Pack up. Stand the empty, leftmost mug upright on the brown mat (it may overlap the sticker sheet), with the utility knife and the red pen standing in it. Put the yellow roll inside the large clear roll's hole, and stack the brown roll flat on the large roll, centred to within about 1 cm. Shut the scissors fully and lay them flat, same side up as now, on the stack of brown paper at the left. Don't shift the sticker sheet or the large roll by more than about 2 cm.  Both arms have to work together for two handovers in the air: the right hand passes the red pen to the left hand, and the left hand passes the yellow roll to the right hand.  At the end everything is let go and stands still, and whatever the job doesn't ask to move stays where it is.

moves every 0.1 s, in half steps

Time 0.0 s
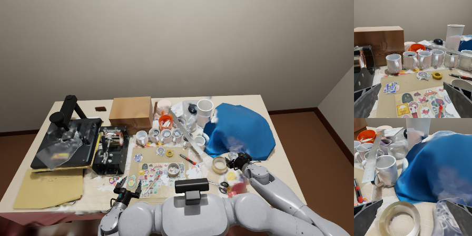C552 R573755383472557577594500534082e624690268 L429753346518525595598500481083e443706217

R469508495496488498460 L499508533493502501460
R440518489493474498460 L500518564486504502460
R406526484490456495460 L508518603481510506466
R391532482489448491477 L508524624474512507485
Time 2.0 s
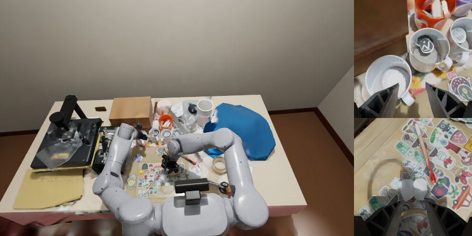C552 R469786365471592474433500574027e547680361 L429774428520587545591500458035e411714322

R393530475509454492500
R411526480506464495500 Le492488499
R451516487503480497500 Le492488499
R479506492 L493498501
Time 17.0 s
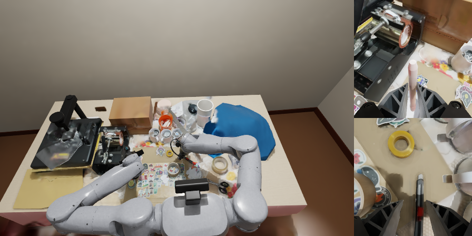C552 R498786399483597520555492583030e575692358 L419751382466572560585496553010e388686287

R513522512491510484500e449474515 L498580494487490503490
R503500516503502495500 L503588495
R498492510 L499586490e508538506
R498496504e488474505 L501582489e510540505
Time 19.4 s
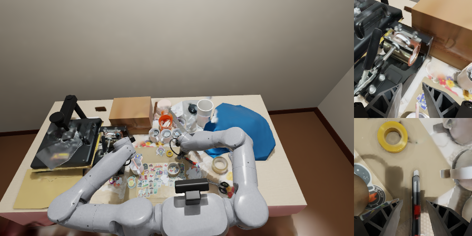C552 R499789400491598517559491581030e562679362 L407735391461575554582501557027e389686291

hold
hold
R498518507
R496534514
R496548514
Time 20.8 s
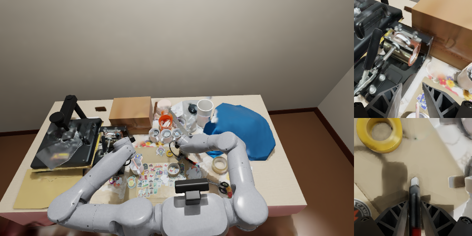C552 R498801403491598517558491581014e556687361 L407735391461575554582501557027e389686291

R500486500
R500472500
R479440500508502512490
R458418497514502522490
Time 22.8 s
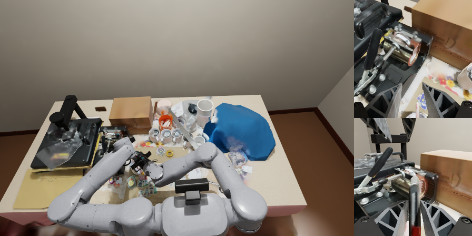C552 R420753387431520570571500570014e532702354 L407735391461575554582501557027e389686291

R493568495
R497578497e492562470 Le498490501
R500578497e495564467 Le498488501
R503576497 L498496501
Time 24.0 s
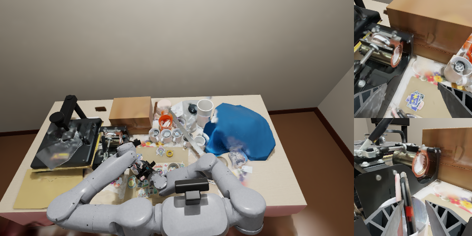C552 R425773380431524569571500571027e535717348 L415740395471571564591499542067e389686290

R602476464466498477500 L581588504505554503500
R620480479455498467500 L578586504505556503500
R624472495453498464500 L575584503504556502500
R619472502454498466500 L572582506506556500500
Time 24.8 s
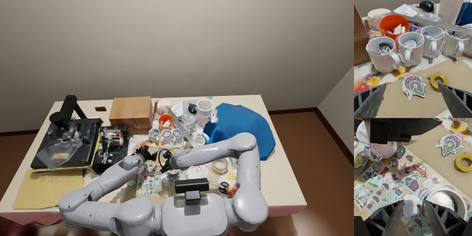C552 R474768369462591518571516569027e573687359 L451772401537559572589500454069e392696296

R619474518457502469500 L577584512506554495500e531570550
R621474514457500469500 L581586511506554495500e543578558
R603480514465502475500 L570566516505540493500
R582484518477504483500 L554552516503528495500
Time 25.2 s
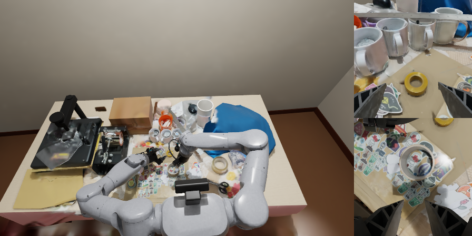C552 R496765369481598489574521564027e581678358 L467786403562554556567499426069e398708306

R546492510489502491500 L529530509502516499500
R516498512 L508512503
R503500503
hold
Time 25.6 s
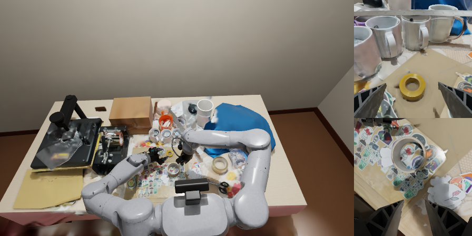C552 R500764370484598487575521563027e582677357 L469789403565554554564499423069e401711309

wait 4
L508518503
L515536508
L526548514
L529552517
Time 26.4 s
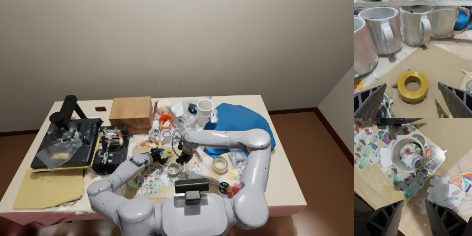C552 R500764370484598487575521563027e582677357 L472796406565554554564500423069e405714312

L526540514
L519530510
L510516505500498500460
L504508499500500500460
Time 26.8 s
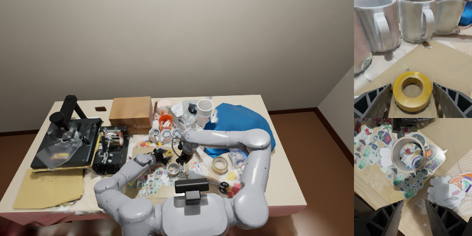C552 R500764370484598487575521563027e582677357 L475801408565554554564500423052e409718316

L500504497500500500460
L502504499500500500460
L502504499500500500460
L500504497500500500460
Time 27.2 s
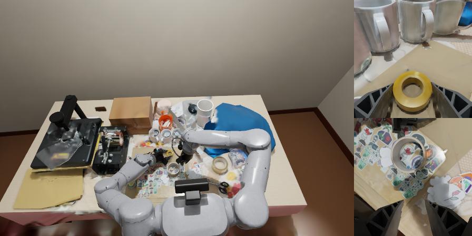C552 R500764370484598487575521563027e582677357 L475801408565554554564500423049e410718316

L500504497
L500504497
L499504498
L499502498
R521504506 L500488497
R545510511 L500474497
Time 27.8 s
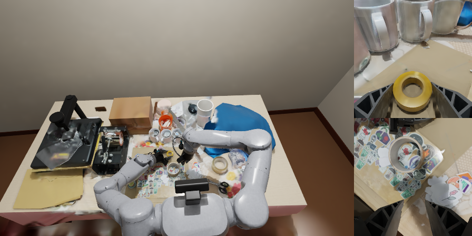C552 R503764372484598487575520563027e585677356 L475800407565554554564500423049e409718315

R574518515 L516450491
R592524517e563500469 L532432488
R601524518e563496463 L566430469
R602520522 L586436456
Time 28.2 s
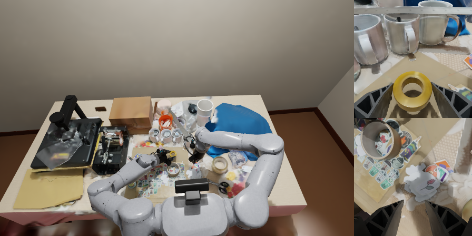C552 R520769376484598487574521564027e595677350 L484791401564555554565500424049e405715312

R582516518 L604450443
R567514516 L606462439e508526482
R538506510 L608474435e517538485
R512500505 L609474436
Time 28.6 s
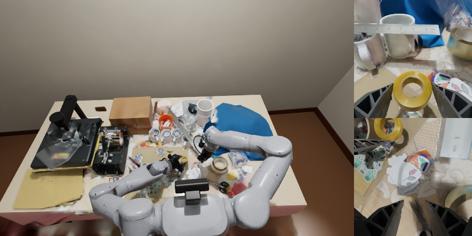C552 R531771378484598487575521563027e601675346 L502786390564555554564501424049e406718309

Re485468508 L608478435
Re481460509 L608480432
R504496505 L592486438
L574488451
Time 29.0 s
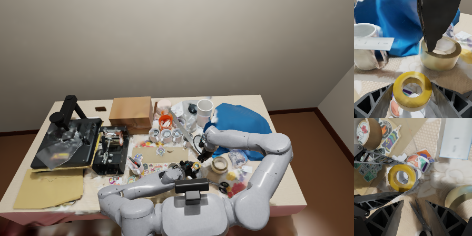C552 R531771378484598487575521563027e599671347 L523783376564554554565501424049e413726310

L540492476e519524491
Re488476505 L516494491e508514491
Re488476505 L499492508
R501498504 L499490508
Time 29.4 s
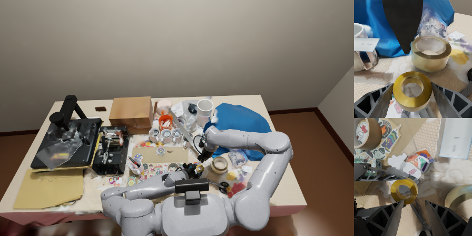C552 R531771378484598487575521563027e598669348 L527783373565555553564500423049e415729309

R500500500 L499490508
L499492508
L500494506
L500496503
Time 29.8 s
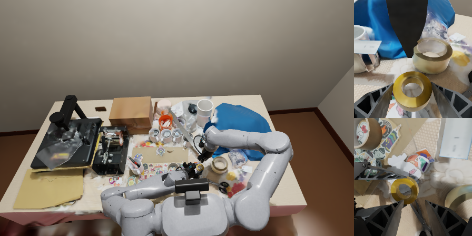C552 R531771378484598487575521563027e598669348 L527782374565554554564500423049e415729309

hold
hold
hold
R499518498
R498536494
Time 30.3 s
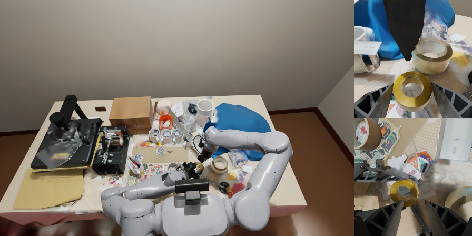C552 R531772378484598488575520563027e597669348 L527782374565554554564500423049e415729309

R498550489
R495554488e467502521
R495544491e465492520
R499530496
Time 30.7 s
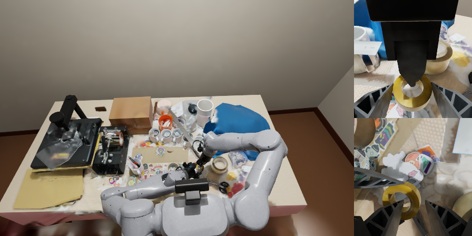C552 R530782376484598487575521563027e593670352 L527782374565554554564500423049e415729309

R498514501500500500473
R502510499499500498473
R502504499499500498486e487488506
R502504499500500500486e488488505
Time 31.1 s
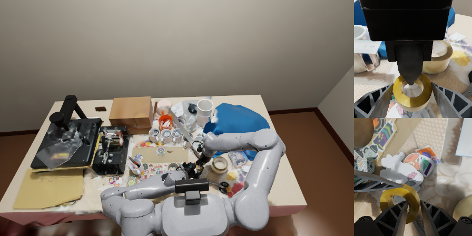C552 R529783376484598487575521563015e591670353 L527782374565554554564500423049e415728309

R502502499500500500486
hold
hold
hold
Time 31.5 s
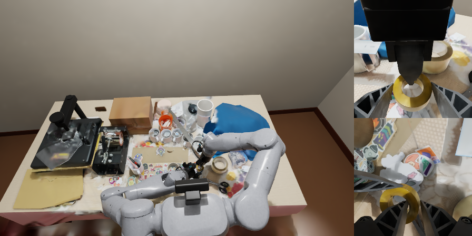C552 R529783376484598487575521563015e590669353 L527782374565554554564500423049e415728309

hold
L500498500502500499517
L500498500500500500517
R502500499500500500488 L487492488498500501514
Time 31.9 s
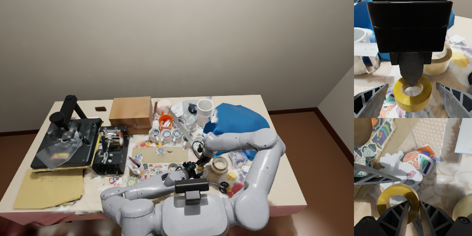C552 R530784376484598487575521563012e590669353 L527781374565553554564500423064e414728308

R498498501500500500489e486482505 L473484478
R522498507505498496489e492476499 L463476464498504501500
R549496516509494489490 L459474451497510503500
R579496521515490484490 L488490428497526505500
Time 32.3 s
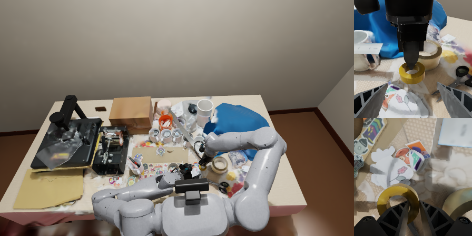C552 R537784378490599491573514566012e590666352 L522775366568554550559500419065e408723305

R600498526521486476490 L519506409495542507500
R606498530524486476490 L557534405494554511500
R603498529526484478490 L582550417493560514500e552528553
R586500523520490483490e512476484 L582546439495550510500e562536552
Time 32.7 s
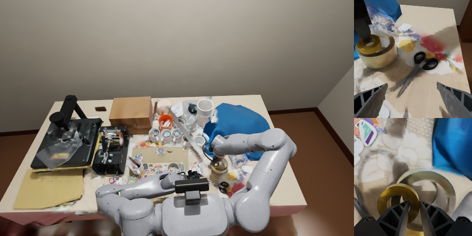C552 R555784384506600507566491575012e596662348 L532780350577560523528500404065e410723310

R564502515512494489490e505480490 L568540459498534507500
R535500509506496495490 L536528477498516504500
R510500499 L511512488497506503500
L496510493
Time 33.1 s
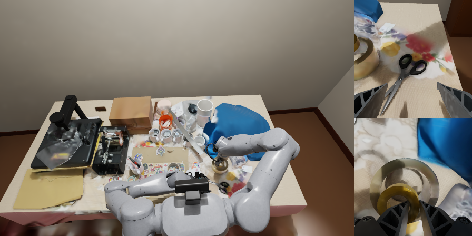C552 R564784386510599512563484576012e596660346 L541784345578561511514500401065e417726316

L496508493
L496508493
L496508493
L498506494
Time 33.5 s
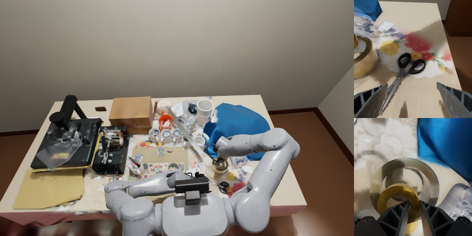C552 R564784386510599512564484576012e596660346 L541785345578562510513500401065e418726316

L497504497
hold
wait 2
R500520503
R499540508
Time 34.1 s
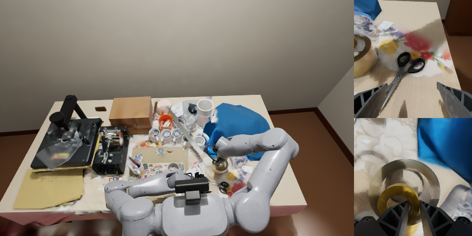C552 R563786386510599513564484576012e596661347 L541785344578562510513499401065e417726316

R503560503
R502568499
R502556496
R502540499
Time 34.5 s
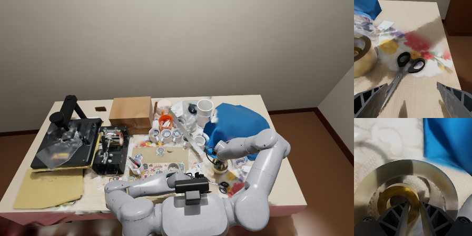C552 R563797386509599512564485576012e593668351 L541785344578562510513499401065e417726316

R501522502500500497514
R501510502500500497507
R501502502
R503500503
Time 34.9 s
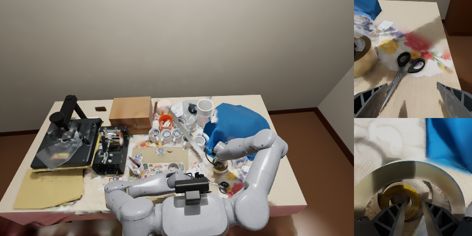C552 R563799386510599512563484576019e592669352 L541785344578562510513499401065e417726316

R503480503
R503460503
R497438503501502502512
R493426501500504503512
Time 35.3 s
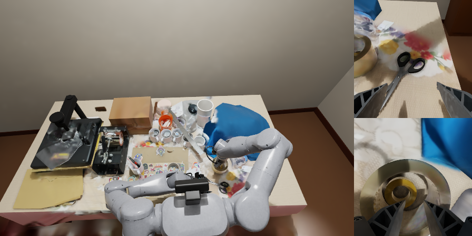C552 R563791386511599511564485575026e593665350 L541785344578562510513499401065e417726316

R456432501500508503507
R421442498498512504500
R388460494497514505500
R374474493497518505500
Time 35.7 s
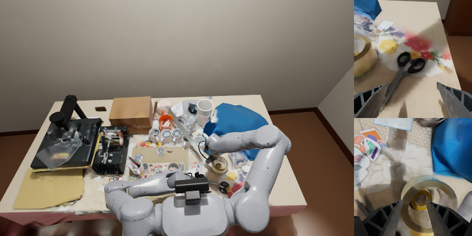C552 R550781385509599508572488568030e590660350 L541785344578562510513499401065e417726316

R366490490494518505500
R366498490494520505500
R366506490497520505500
R366510490498520507500
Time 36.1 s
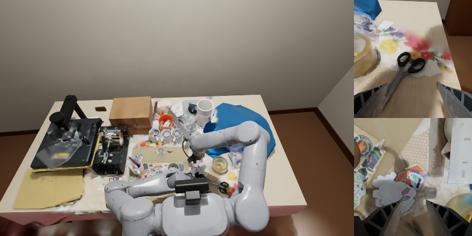C552 R519779383504600503584495553030e571662358 L541785344578562510513499401065e417726316

R368510486495518507500
R368508489497516505500
R387506490498512504500e438548512
R409506490498508504500e460554509
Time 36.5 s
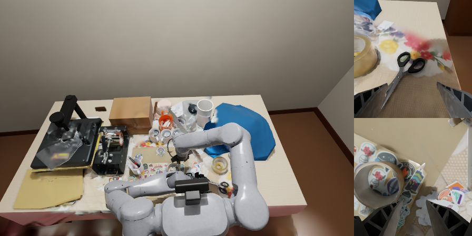C552 R496780381501600501590499543030e556668361 L541785344578562510513499401065e417726316

R450506491497504503500
R482504495
hold
hold
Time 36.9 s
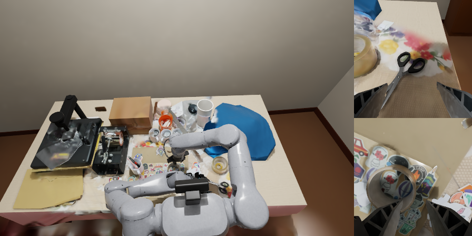C552 R491781380500600500590500543030e554672361 L541785344578562510513499401065e417726316

hold
R500520500
R502540499
R502556496e505556503
R502560496e507564502
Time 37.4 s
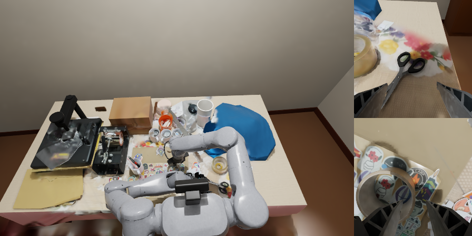C552 R491789381501600501590499543030e553678362 L541785344578562510513499401065e417726316

R502550493
R502534496
R500518500500502500470
R499508498500500500470e510520499
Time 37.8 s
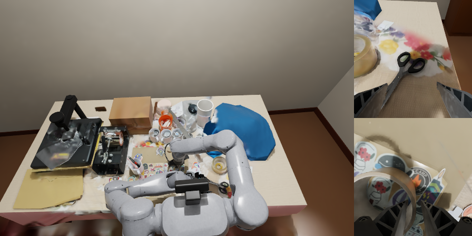C552 R492794380501600500591499542010e553684362 L541785344578562510513499401065e417726316

R500502500500500500484e513516499
hold
hold
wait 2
R503484500
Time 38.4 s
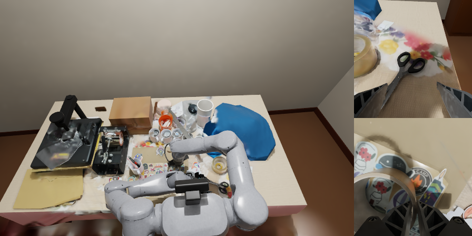C552 R491794380500600500591500542005e554686362 L541785344578562510513499401065e417726316

R503468500
R524454500501502502496
R548448497e570474497
R590456496501506502496e604478491
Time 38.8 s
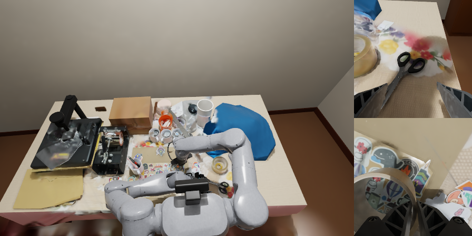C552 R499786379501600500591499541005e564681361 L541785344578562510513499401065e417726316

R614468493500510503496
R632474499500512500496
R632476501500512500496
R630470511501510502496
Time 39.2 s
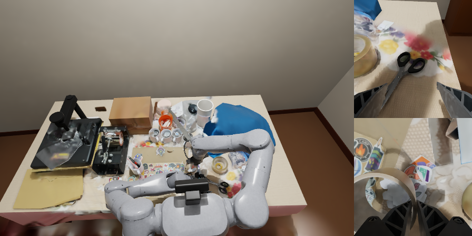C552 R525782378501600500594499535005e587676355 L541785344578562510513499401065e417726316

R628464518501510502496
R627464527501512502496
R626468531501512502496
R628480531501510502496
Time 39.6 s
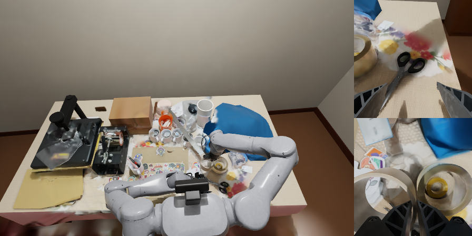C552 R550776383501600500595500530005e605672343 L541785344578562510513499401065e417726316

R630490532501510502496
R609510524500508500496
R588524518501506502496
R548530506
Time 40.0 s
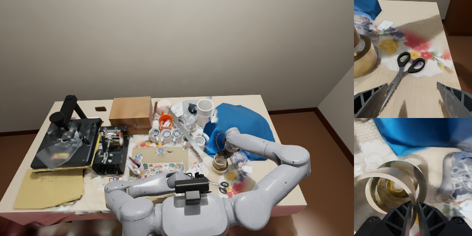C552 R570778387500600500596500527005e613674334 L541785344578562510513499401065e417726316

R518526500e495496507
R500520500e486488515
R501512504
R500506506502500499518
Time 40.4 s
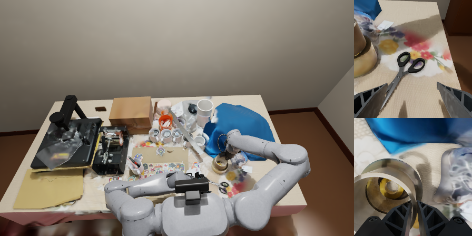C552 R572782387500600500597500526005e612674335 L541785344578562510513499401065e417726316

R497502503502500499518
R498500501500500500513 L515508505501510502474
Re491486508 L529514509501522504474
R497486500e493476504 L543514516502536506486
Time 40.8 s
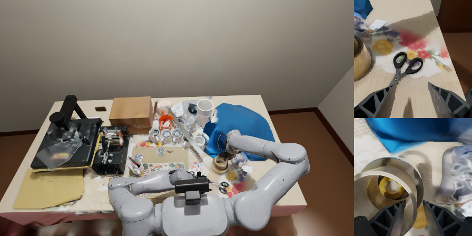C552 R572783387500600499597500525021e612673336 L544787345577564500501499400041e423726322

R500468506 L547518520501546507500
R503458503 L548520524505548509500
R508454501 L548520524505548509500
R528466505 L543516518504540507500
